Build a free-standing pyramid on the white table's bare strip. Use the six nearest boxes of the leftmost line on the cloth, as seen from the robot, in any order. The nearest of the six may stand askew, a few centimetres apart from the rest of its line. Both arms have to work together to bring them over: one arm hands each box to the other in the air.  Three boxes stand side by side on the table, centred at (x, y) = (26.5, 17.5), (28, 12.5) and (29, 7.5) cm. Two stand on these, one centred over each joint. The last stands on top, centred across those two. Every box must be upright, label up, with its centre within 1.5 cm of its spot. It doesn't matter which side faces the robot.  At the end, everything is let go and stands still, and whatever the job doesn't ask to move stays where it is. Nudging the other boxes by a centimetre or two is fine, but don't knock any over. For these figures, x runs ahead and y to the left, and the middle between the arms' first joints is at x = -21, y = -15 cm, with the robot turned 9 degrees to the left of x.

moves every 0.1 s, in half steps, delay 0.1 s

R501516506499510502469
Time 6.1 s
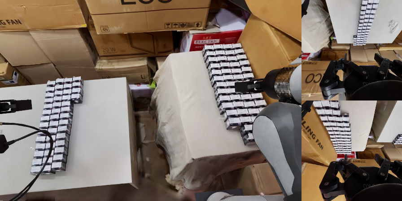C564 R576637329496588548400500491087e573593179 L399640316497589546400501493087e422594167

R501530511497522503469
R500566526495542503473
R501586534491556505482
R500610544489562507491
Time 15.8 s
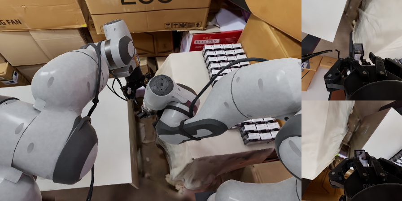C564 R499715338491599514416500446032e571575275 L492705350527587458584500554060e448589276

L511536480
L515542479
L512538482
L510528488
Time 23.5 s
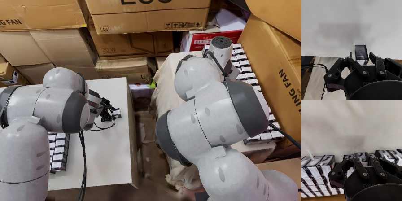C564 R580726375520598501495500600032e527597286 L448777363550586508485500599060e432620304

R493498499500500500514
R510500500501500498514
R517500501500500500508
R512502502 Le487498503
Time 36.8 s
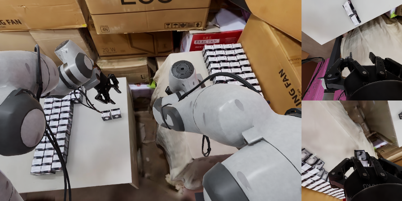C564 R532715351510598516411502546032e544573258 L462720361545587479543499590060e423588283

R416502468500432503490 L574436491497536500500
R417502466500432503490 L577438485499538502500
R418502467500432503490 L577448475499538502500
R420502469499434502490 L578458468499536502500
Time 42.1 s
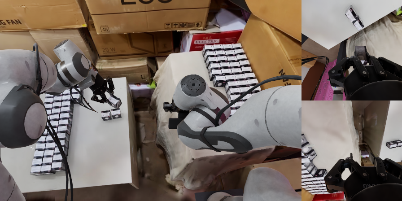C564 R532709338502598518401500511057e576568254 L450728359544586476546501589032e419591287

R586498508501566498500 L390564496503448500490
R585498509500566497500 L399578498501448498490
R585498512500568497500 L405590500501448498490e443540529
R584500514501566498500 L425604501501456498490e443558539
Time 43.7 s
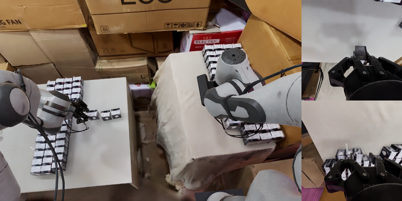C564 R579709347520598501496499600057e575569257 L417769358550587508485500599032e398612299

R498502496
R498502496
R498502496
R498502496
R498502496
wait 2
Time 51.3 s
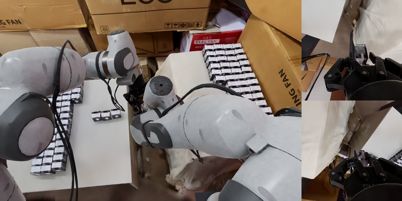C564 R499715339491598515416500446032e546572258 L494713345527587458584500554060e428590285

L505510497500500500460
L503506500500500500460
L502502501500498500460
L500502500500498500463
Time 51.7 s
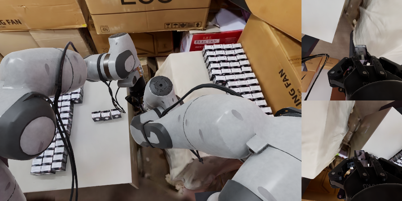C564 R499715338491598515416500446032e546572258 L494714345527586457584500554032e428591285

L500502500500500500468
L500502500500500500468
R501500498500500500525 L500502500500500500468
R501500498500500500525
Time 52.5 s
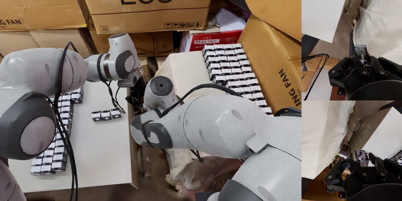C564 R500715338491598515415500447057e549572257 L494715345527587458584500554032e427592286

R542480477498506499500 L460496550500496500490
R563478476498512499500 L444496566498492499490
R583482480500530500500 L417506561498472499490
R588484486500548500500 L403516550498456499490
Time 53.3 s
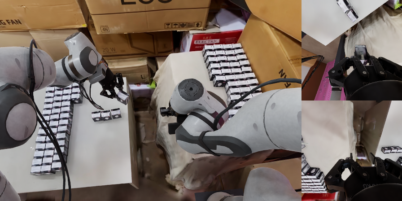C564 R531709334501598518400501505057e577568253 L459722362545587478542501591032e415591286

R590494500501566498500 L410564497501434498490
R591496499501566498500 L420578497501434498490
R590498500503566497500 L449596500502446501490
R588498502501566498500 L469604503502456501490
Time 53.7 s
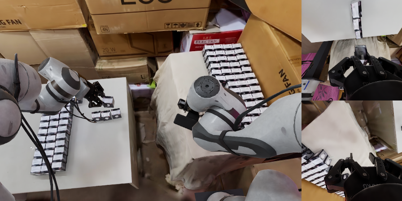C564 R550709335510598516415500553057e584568248 L442738361550587501497501600032e408593287

R588498502501566498500 L495590506501474498490
R589498505501566498500 L502574507504490498490
R586500505501566498500 L504538508
R583500505500568497500 L503520505
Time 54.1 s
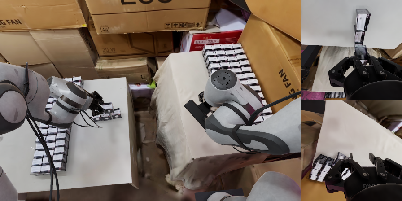C564 R569708336517598509453500588057e586568247 L441754362549587507485500599032e405601294

R570500505500562497500 L503504503
R555500506500558497500
R532502502500540500500
R517502501498522499500
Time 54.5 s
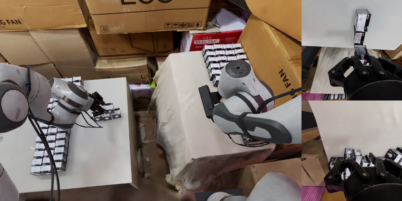C564 R582708338520598502492500600057e584568248 L441755362549587508485500599032e404603295

R504502498500508500500
hold
hold
hold
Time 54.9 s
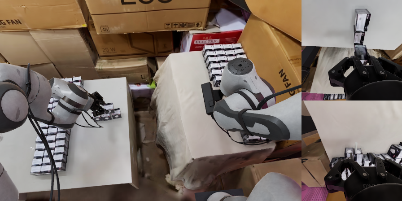C564 R582709337521598501496500600057e584568249 L441755362549587508485500599032e404603295

hold
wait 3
R500512500 L500506500
R500524500500502500500 L500510500
R503546503 L500518500
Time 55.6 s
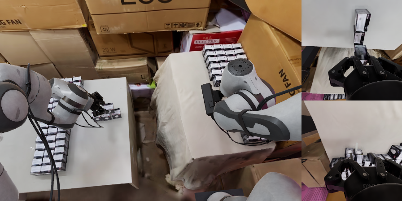C564 R582710337520598501496500600057e582568251 L441755362549587508485500599032e404604295

R502558504500504500500 L500520500
R503560505 L500522500
R502552504500504500500 L500520500
R510534503 L499516502
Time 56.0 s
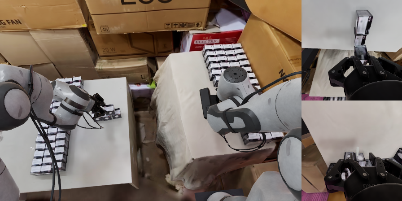C564 R583722337521598500499500600057e569570262 L441760362549587508485500599032e403607297

R516522503 L499512502
R522510502 L502508501
R523504500 L502504501
R520504501 L500502500500500500528
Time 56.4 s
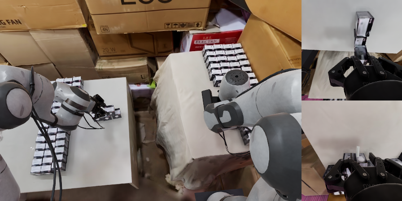C564 R587724338520598500499500600057e563572266 L442762362550586508485500599032e403609298

R520504501 L500502500499500502528
R514504501 L500502500499500502528
R508502499 L500500500500500500521
R507502501498500499460 L498500499500500500511
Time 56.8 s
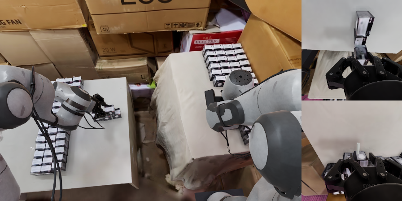C564 R589725338520598501499500600057e563572267 L442762362549587508485500599058e403609298

R507502501498500499460
R507502501498500499460
R507502501498500499460
R506502499498500499465
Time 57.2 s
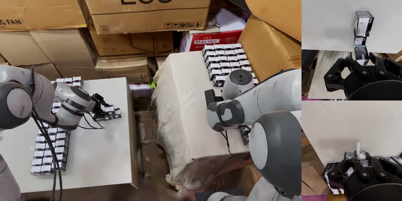C564 R589724338520598500499500600032e563572267 L442762362550586508484500599060e403609298

R504502498498500499468
R504502498498500499468
R504502498498500499468
R504502498
R504502498
R504502498
R504502498
R504502498
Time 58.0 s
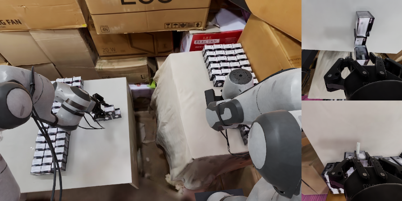C564 R589724338520598500499500600032e563572267 L442762362550587508484500599060e403609298

R504502498
R504502498
R497498497 L497490500
R487492497 L496478499
R464480497 L491452498
R444468499 L488434496
R427462495502498501490 L494418495498504499500
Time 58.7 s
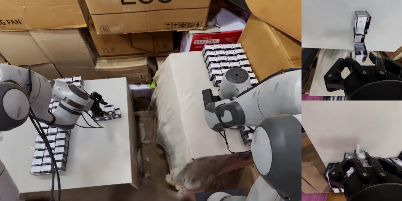C564 R585722338521598499499501600032e565571264 L440756362549587508484499599060e404604295

R423460497 L502414494498508499500
R412470498502480501490 L521416496497520500500
R409478501500460500490 L534420496499528502500
R405490500500444500490 L548426498497534500500
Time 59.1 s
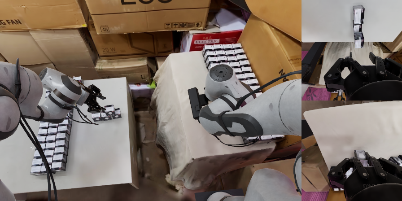C564 R569716337521598502487500599032e574569257 L442738361550586503495499600060e407592286

R405492500499434502490 L551432500497536500500
R405496500497430503490 L556438501497536500500
R406496501497428503490 L559438504500536500500
R405498500500430503490 L565442499500538500500
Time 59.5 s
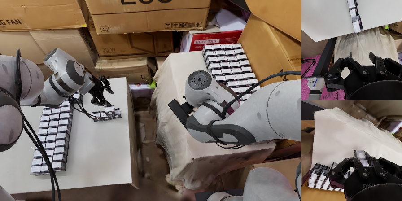C564 R547714337517598511435502576032e572568257 L456722361549586488525500597060e414587282

R405500503500430503490 L564442500499538502500
R406502501497428503490 L567446500497536500500
R405502503497428503490 L568448498497536500500
R404500505499430502490 L572454491498538499500
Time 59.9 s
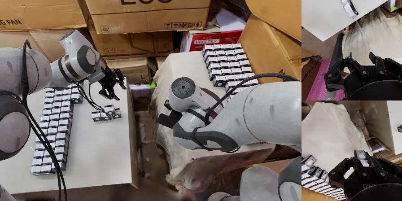C564 R527714338508598517405502531032e564569257 L470710360543587474551500586060e419586281

R403502502499430502490 L574460488500538500500
R406502501497430503490 L572472478500536500500
R408504503497428503490 L569480471499536502500
R419502502497428503490 L553498466497534500500
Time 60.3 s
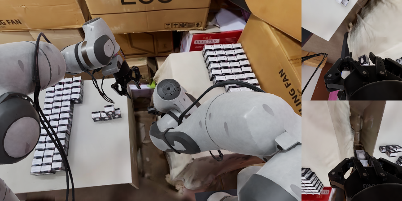C564 R510715338499598518402502481032e551571257 L486703355534587464573500568060e423587282

R428502501497430503490 L539508467498534499500
R453500501497452503490 L518512478500522500500
R476498501497476503490 L508508491500512500500
R490498500500490503490
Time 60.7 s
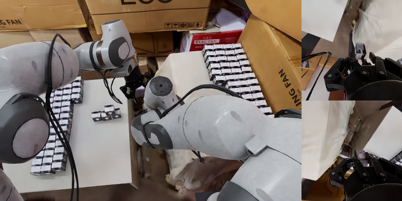C564 R500716339492599515415501447032e546572257 L491704350527587458584500555060e426589283

R491498498
R494498498
R494498498
R494498498
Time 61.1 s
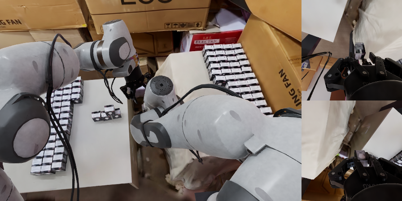C564 R500716339491599515416501446032e546572257 L491704350527586458584500554060e426589284

R494496498
R496496499
R496496499
R496496499
R496496499
R496496499
R497498497
hold
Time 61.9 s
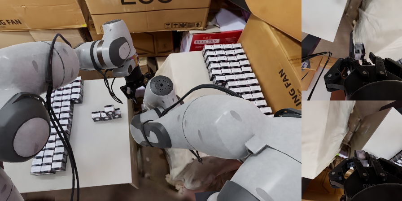C564 R499715339491598515416500446032e546572257 L491704350527586458584500554060e426589284

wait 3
L505510494
L509522489
L512538482
L514542480
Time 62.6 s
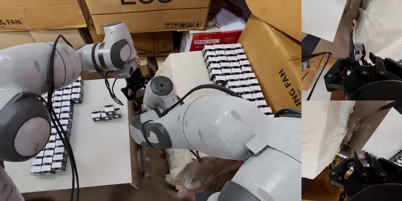C564 R499715338491598515416500446032e546572257 L492707348527586457584500554060e427590284

L513534484
L509526489
L505516494500500500460
L504512495500500500460
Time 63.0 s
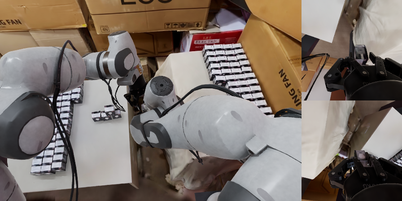C564 R499715338491598515416500446032e546572257 L494714345527586457584500554057e428591286

L503504500502500501460
L502502501502498501460
L498500499500500500463
L498502499500500500468
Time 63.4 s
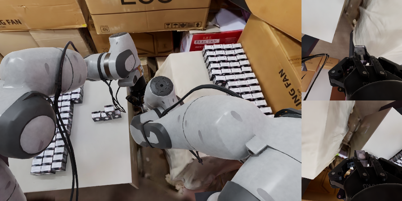C564 R499715338491598515416500446032e546572257 L495714345527586457584500554032e428591286

L498502499500500500468
R500500500500500500525 L498500499500500500468
R500500500500500500525
R501500498500500500525
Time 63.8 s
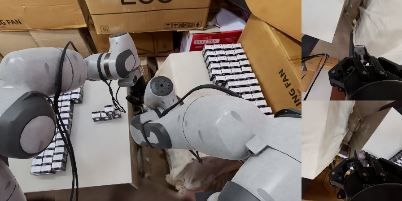C564 R499715338491598515416500446035e546572257 L495714345527586457584500554032e428591286

R503500497498500499518
R510494490498500499509 L489498514
R517488485 L479496529
R543482476500506500500 L450496555500494500490
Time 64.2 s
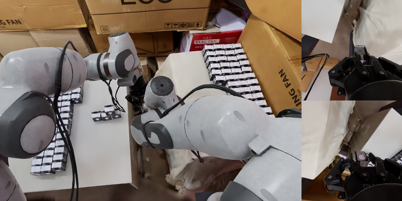C564 R500715337491599514416500446057e549572257 L493714347527586457584500554032e427592286

R565480473500514500500 L431498570500488500490
R587482475501532498500 L397510558500470500490
R593482480501548498500 L381520540500456500490
R599488485503562497500 L371532514501444498490
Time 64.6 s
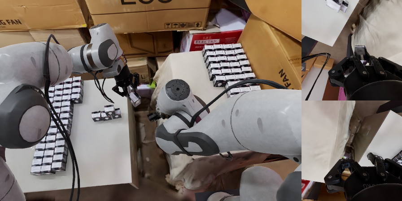C564 R513711333493599515408499461057e567568255 L476715359533586462574501567032e421593288

R601490486503568497500 L371532504501438498490
R598492487503568497500 L376536495503436500490
R596494490503566497500 L377540493502436501490
R597496491503566497500 L384556491502436501490
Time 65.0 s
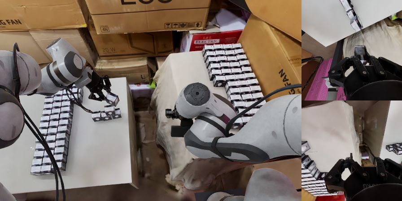C564 R537709330503598518401500517057e584568249 L445724360547587484531501595032e409589284

R598496490503566497500 L388568492503438500490
R596496493503566497500 L414592495503446500490
R596496493503566497500 L437608498501454498490
R597498494501566498500 L475602506502472501490
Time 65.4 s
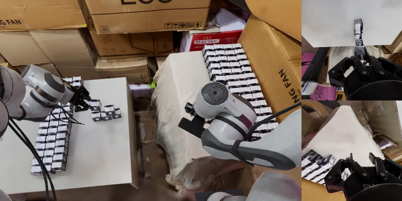C564 R554708329511598515419500558057e590569242 L426739359550586502494501600032e402591284

R597498494501566498500 L494586508502488501490
R595500494500566497500 L505546509
R592500497501566496500 L502528507
R575500499500562497500 L499508502
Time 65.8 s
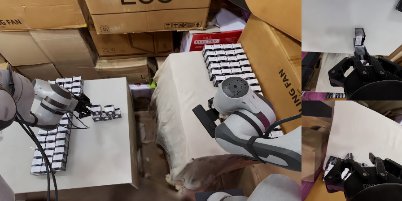C564 R577708327518598507463500593057e593570237 L425755359549587507485501599032e398601292

R564502497501558498500
R537502499501540498500
R521502499500522497500
R507502498498510499500
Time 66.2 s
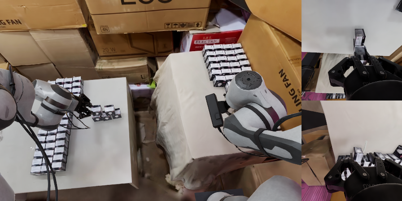C564 R585708327520598502493499600057e592569237 L424755359549587507485501599032e398602292

R504500501e506502505
hold
hold
R506500499
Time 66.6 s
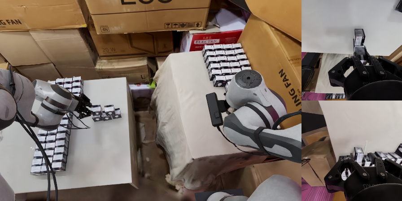C564 R585708327520598501494500600057e593569238 L424755359549587507485501599032e398602292

R506500499
hold
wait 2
R504512501500502500500 L504504501
R507526501500504500500 L507510501
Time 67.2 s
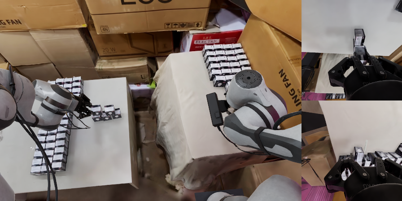C564 R586708327520598501494500600057e592569239 L425755359549587507485501599032e398602292

R510548503500508500500 L512518502
R511560506500510500500 L512524504
R509558508500510500500 L511524506
R511550509500508500500 L509524505
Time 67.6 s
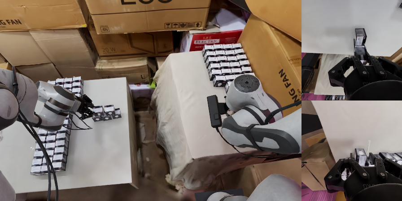C564 R589719327521598500501500600057e583568250 L427759359549587507485501599032e398605294

R509534505 L505520504
R509522502 L502518504
R510510500 L500510503
R514506499 L502508501
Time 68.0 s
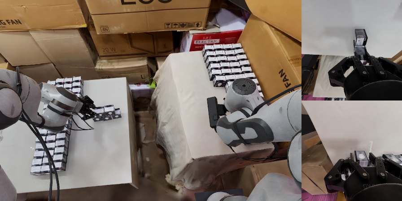C564 R590724328520598499503500600057e574569259 L427762360549587507485501599032e398607296

R512504502500500500460 L502504501500500500528
R504502501500500500460 L500504503500500500528
R500502500500500500460 L499504502500500500528
R500502500501500498460 L499504502500500500521
